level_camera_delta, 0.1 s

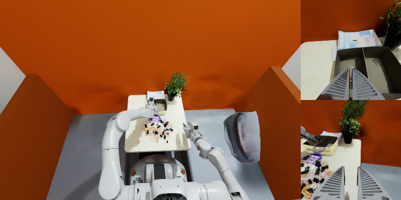R 275 1110 622, -13 53 84, 99 -1 16, 35. L -2 1169 842, 4 74 67, 100 0 -6, 4. Camera 1238, -1 79 62, 100 1 0

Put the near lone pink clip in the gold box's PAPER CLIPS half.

R500500500500500500501 L501510502500501501497
